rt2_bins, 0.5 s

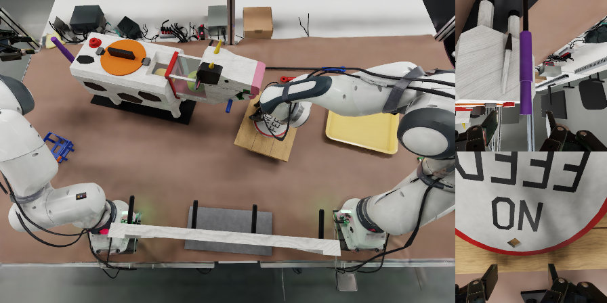R 457 -93 115, 19 50 -84, -93 36 1, 61. L 624 794 368, 38 -82 -42, 91 42 1, 59. Camera -85 10 1040, 35 2 -94, 0 -100 -2

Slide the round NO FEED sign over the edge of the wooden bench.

0 128 129 117 128 128 128 71 128 128 128 128 128 128 77
